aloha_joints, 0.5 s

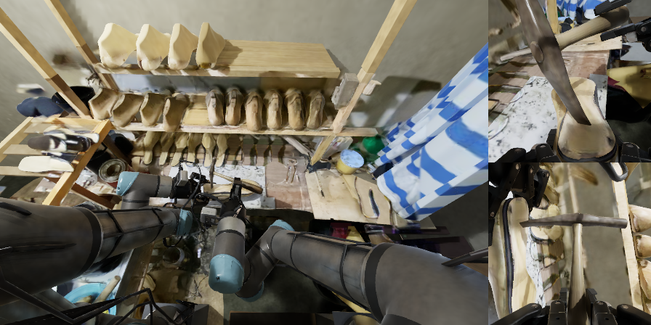R joints 137 -63 126 -212 -133 -237, 435 96 186, 93 0 -36, 35 -19 92, 24. L joints 85 -69 138 -184 -140 -120, 449 193 86, 20 -79 -58, -97 -23 -2, 59. Camera 138 48 752, 56 4 -82, 4 -100 -2
[1.486, -1.207, 2.406, -3.204, -2.446, -2.087, 0.67, 2.399, -1.107, 2.200, -3.708, -2.327, -4.142, 0.28]

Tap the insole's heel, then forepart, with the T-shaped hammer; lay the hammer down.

[1.486, -1.207, 2.406, -3.204, -2.446, -2.087, 0.21, 2.403, -1.099, 2.198, -3.716, -2.333, -4.140, 0.00]
